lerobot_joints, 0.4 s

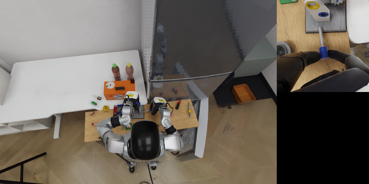R joints -3 -21 23 -28 -69 38 61, 293 -80 49, -9 46 -88, 99 -3 -12, 16, tips -19 109 183, -18 137 194, -18 101 111, -38 101 107, -57 105 101. L joints -36 34 -59 -32 60 70 -58, 321 21 104, -2 -40 -92, 100 -2 -1, 28, tips 10 101 189, 12 144 195, 12 102 112, 31 108 109, 50 113 101. Camera -112 24 1120, 46 -1 -89, -3 -100 -1
{"right_j1.pos": -3.4, "right_j2.pos": -21.0, "right_j3.pos": 23.2, "right_j4.pos": -28.2, "right_j5.pos": -69.3, "right_j6.pos": 38.4, "right_j7.pos": 61.4, "right_grip.pos": 16, "right_thumb_x.pos": -19.0, "right_thumb_y.pos": 108.9, "right_thumb_z.pos": 182.8, "right_index_x.pos": -18.4, "right_index_y.pos": 137.3, "right_index_z.pos": 193.6, "right_middle_x.pos": -18.4, "right_middle_y.pos": 100.5, "right_middle_z.pos": 111.1, "right_ring_x.pos": -37.5, "right_ring_y.pos": 101.2, "right_ring_z.pos": 107.2, "right_little_x.pos": -56.8, "right_little_y.pos": 105.5, "right_little_z.pos": 101.3, "left_j1.pos": -35.7, "left_j2.pos": 33.8, "left_j3.pos": -58.6, "left_j4.pos": -31.8, "left_j5.pos": 60.3, "left_j6.pos": 70.5, "left_j7.pos": -57.7, "left_grip.pos": 28, "left_thumb_x.pos": 9.8, "left_thumb_y.pos": 101.4, "left_thumb_z.pos": 189.1, "left_index_x.pos": 11.6, "left_index_y.pos": 144.5, "left_index_z.pos": 195.4, "left_middle_x.pos": 12.3, "left_middle_y.pos": 102.0, "left_middle_z.pos": 112.1, "left_ring_x.pos": 31.4, "left_ring_y.pos": 108.0, "left_ring_z.pos": 109.2, "left_little_x.pos": 49.6, "left_little_y.pos": 113.1, "left_little_z.pos": 101.0}

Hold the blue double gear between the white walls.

{"right_j1.pos": -3.4, "right_j2.pos": -21.0, "right_j3.pos": 23.2, "right_j4.pos": -28.2, "right_j5.pos": -69.3, "right_j6.pos": 38.4, "right_j7.pos": 61.4, "right_grip.pos": 0, "right_thumb_x.pos": -18.9, "right_thumb_y.pos": 108.6, "right_thumb_z.pos": 183.1, "right_index_x.pos": -18.3, "right_index_y.pos": 136.7, "right_index_z.pos": 193.3, "right_middle_x.pos": -18.4, "right_middle_y.pos": 100.6, "right_middle_z.pos": 111.1, "right_ring_x.pos": -37.6, "right_ring_y.pos": 101.2, "right_ring_z.pos": 107.3, "right_little_x.pos": -56.8, "right_little_y.pos": 105.5, "right_little_z.pos": 101.3, "left_j1.pos": -31.5, "left_j2.pos": 32.9, "left_j3.pos": -58.9, "left_j4.pos": -30.9, "left_j5.pos": 60.7, "left_j6.pos": 69.2, "left_j7.pos": -53.0, "left_grip.pos": 0, "left_thumb_x.pos": 9.8, "left_thumb_y.pos": 100.7, "left_thumb_z.pos": 189.5, "left_index_x.pos": 11.6, "left_index_y.pos": 144.1, "left_index_z.pos": 195.3, "left_middle_x.pos": 12.3, "left_middle_y.pos": 102.0, "left_middle_z.pos": 112.1, "left_ring_x.pos": 31.4, "left_ring_y.pos": 108.0, "left_ring_z.pos": 109.2, "left_little_x.pos": 49.5, "left_little_y.pos": 113.1, "left_little_z.pos": 101.0}
